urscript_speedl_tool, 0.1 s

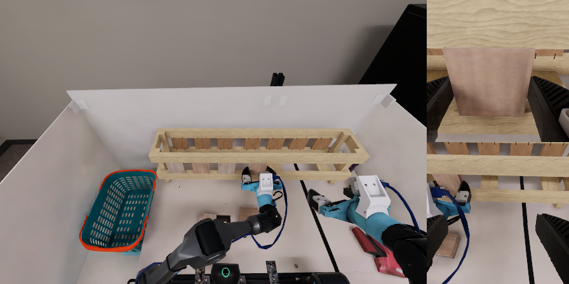R 346 515 254, -5 61 79, 100 1 5, 95. L 189 695 459, 1 17 99, 100 0 -1, 77. Camera 1009, -1 74 67, 100 2 0

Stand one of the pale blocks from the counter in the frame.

speedl(in_tool([0.000, 0.000, 0.000, 0.00, 0.00, 0.00]), a=5) # right
rq_move(0) # right
speedl(in_tool([-0.006, 0.002, 0.004, -0.02, 0.07, 0.00]), a=5) # left
rq_move(159) # left
